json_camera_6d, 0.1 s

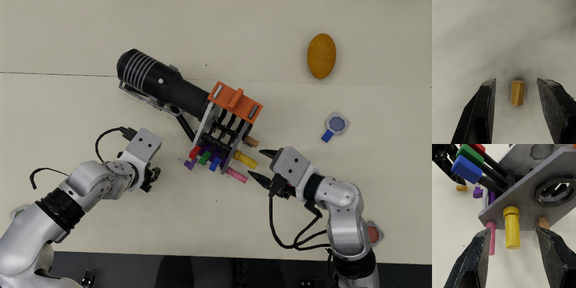R 80 36 719, -75 -32 58, 51 -84 20, 38. L -141 48 809, 21 -8 97, 85 52 -14, 35. Camera 840, 0 -25 -97
{"right": {"position": [0.080, 0.036, 0.719], "rotation": [-0.421, -0.444, -0.791, 0.512, -0.836, 0.197], "gripper": 0.038}, "left": {"position": [-0.141, 0.048, 0.809], "rotation": [0.491, -0.853, -0.179, 0.845, 0.516, -0.139], "gripper": 0.035}}

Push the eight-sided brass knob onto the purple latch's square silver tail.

{"right": {"position": [0.080, 0.037, 0.719], "rotation": [-0.422, -0.445, -0.790, 0.512, -0.836, 0.197], "gripper": 0.037}, "left": {"position": [-0.144, 0.055, 0.807], "rotation": [0.512, -0.853, -0.106, 0.840, 0.522, -0.146], "gripper": 0.035}}
